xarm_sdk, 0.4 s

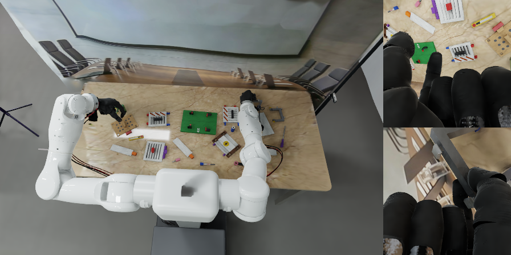R 699 -359 72, 28 -27 -92, -96 -2 -29, 11, tips 13 -134 184, 14 -155 183, -3 -130 114, 11 -124 105, 25 -126 96. L 371 338 362, -42 -62 -65, 83 2 -56, 30, tips -19 136 202, -15 166 189, -25 138 99, -4 131 97, 12 130 94. Camera -166 -34 1308, 47 3 -88, 5 -100 -1
right.set_servo_cartesian([699.1, -359.0, 72.2, -162.5, -15.2, -93.6])
right.set_gripper_position(97)
right.move_thumb(13.2, -134.4, 183.7)
right.move_index(14.0, -155.3, 183.3)
right.move_middle(-3.4, -130.3, 114.1)
right.move_ring(11.1, -123.9, 105.2)
right.move_little(24.9, -126.5, 96.4)
left.set_servo_cartesian([371.2, 337.8, 361.5, -139.7, 30.8, 114.7])
left.set_gripper_position(248)
left.move_thumb(-18.8, 136.1, 202.3)
left.move_index(-15.4, 165.8, 189.1)
left.move_middle(-24.7, 138.2, 98.8)
left.move_ring(-3.8, 130.5, 97.4)
left.move_little(11.7, 129.6, 93.7)

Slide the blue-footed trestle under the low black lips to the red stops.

right.set_servo_cartesian([699.1, -356.8, 105.1, -162.6, -15.2, -93.5])
right.set_gripper_position(0)
right.move_thumb(13.1, -134.4, 183.8)
right.move_index(13.9, -155.5, 183.5)
left.set_servo_cartesian([371.3, 338.1, 361.4, -139.6, 30.8, 114.8])
left.set_gripper_position(235)
left.move_thumb(-19.0, 135.9, 202.4)
